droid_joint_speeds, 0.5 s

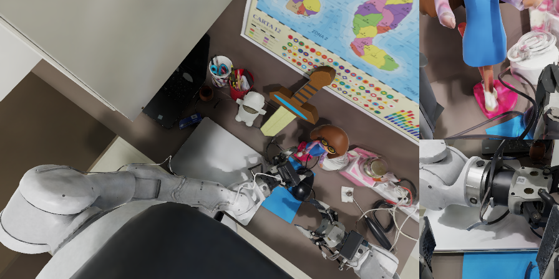R joints 11 -16 -52 -86 -70 -41 -80, 304 -246 170, 3 100 3, 100 -3 0, 87. L joints 66 -98 -25 -73 84 42 2, 446 -169 126, 93 -38 4, -37 -92 -13, 83. Camera 202 30 856, 16 12 -98, 59 -81 0

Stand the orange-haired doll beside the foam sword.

[0.00, 0.00, 0.00, 0.00, 0.00, 0.00, 0.00, 0.28, 0.16, 0.06, -0.05, -0.16, 0.17, -0.06, -0.06, 0.30]
